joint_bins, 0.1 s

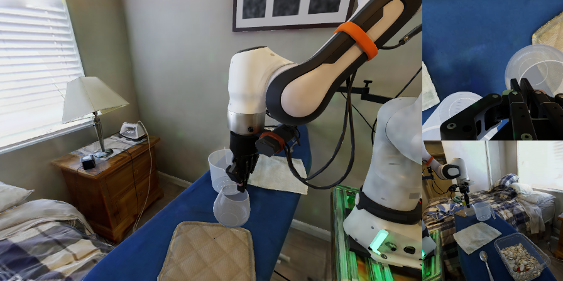R joints 4 -20 20 -157 10 138 28, 350 147 90, 0 0 -100, 21 98 0, 8. Camera 212 596 438, 42 -81 -41, -89 -46 0

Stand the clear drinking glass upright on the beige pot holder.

128 125 127 128 127 125 127 1
